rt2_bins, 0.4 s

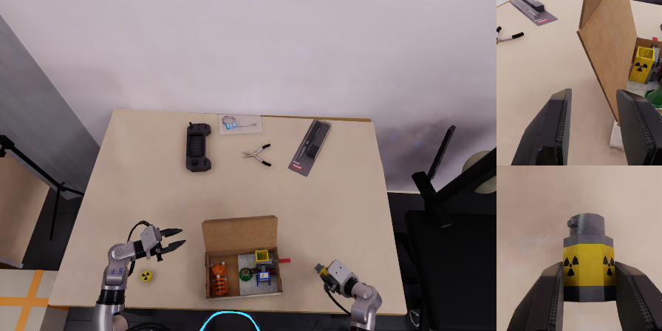R 260 -282 56, 47 50 -73, 76 -65 4, 30. L 316 175 197, 43 -86 -27, -90 -45 -1, 30. Camera 67 -23 1098, 48 1 -87, 5 -100 2

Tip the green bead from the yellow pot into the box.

0 127 119 114 135 129 119 207 139 114 142 120 120 113 162
